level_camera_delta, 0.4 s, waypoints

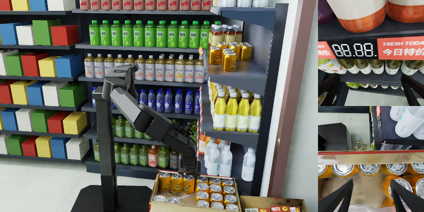R 158 803 1208, 12 78 61, 98 -1 -18, 61. L 267 968 1927, 86 51 7, -3 18 -98, 99. Base. Camera 324, 0 34 94, 100 0 0

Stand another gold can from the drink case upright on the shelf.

R501522496500496500501 L500500500500500500499 B500500500
